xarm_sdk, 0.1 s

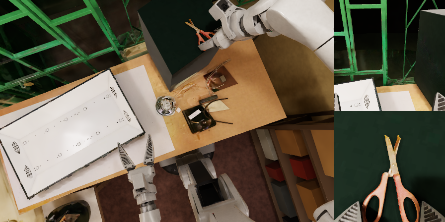R 664 -132 427, 30 16 -94, 48 -88 0, 76. L 368 260 344, 94 0 -34, -1 -100 -1, 119. Camera 381 120 1167, 8 -3 -100, -28 -96 0
right.set_servo_cartesian([663.9, -131.6, 427.1, 179.9, -19.7, 28.8])
right.set_gripper_position(539)
left.set_servo_cartesian([368.4, 259.6, 344.3, -177.5, -70.0, -2.9])
left.set_gripper_position(843)

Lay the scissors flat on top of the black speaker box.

right.set_servo_cartesian([665.3, -130.9, 429.0, 179.9, -20.1, 28.8])
right.set_gripper_position(506)
